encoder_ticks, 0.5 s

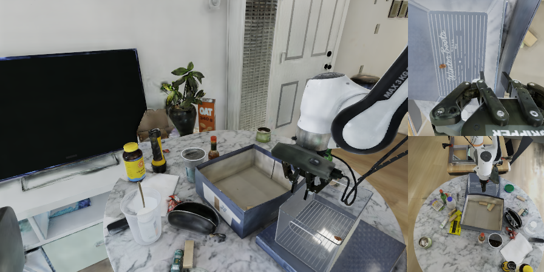R joints -15 6 20 -152 -7 159 103, 421 45 136, 0 0 -100, 100 -4 0, 36. Camera 252 595 587, 65 -61 -45, -69 -72 -2
1872,2114,2279,317,1970,3858,3218,36

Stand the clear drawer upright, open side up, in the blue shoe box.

1874,2114,2278,317,1970,3858,3218,0
